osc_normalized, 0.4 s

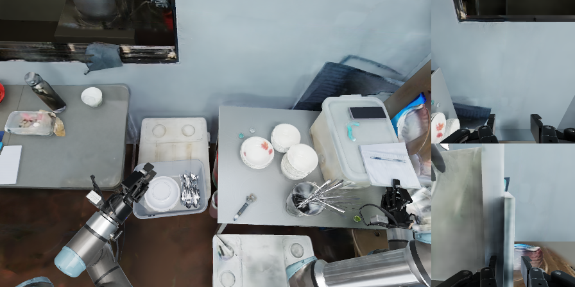R 450 -758 248, 97 -24 0, 0 0 100, 35. L 461 131 404, 80 -60 0, 0 1 100, 48. Camera 173 8 1143, 45 -9 -89, -5 -100 8

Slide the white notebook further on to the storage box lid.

[-0.131, -0.077, 0.005, 0.000, 0.000, 0.000, 0.21, 0.000, 0.000, 0.000, 0.000, 0.000, 0.000, -0.10]
